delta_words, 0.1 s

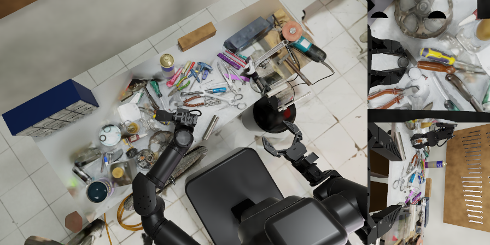R 391 955 71, -58 28 76, 79 -3 61, 108. L -7 1095 115, -1 100 2, 19 -2 98, 33. Camera 1110, 0 100 9, 100 0 0

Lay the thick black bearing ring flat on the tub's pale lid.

L up 4 near 1 tipaway 0 close 6
